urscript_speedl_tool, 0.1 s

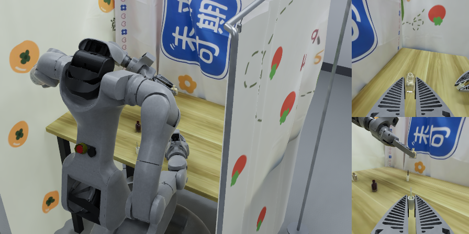R -2 1205 1582, -3 25 97, 100 -7 5, 16. L -9 1103 1790, 85 49 -20, -23 0 -97, 26. Camera 1278, 0 57 82, 100 0 0

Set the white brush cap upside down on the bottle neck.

speedl(in_tool([0.240, 0.041, 0.082, 0.12, 0.11, -1.32]), a=5) # right
rq_move(230) # right
speedl(in_tool([0.000, 0.000, 0.000, 0.00, 0.00, 0.00]), a=5) # left
rq_move(255) # left
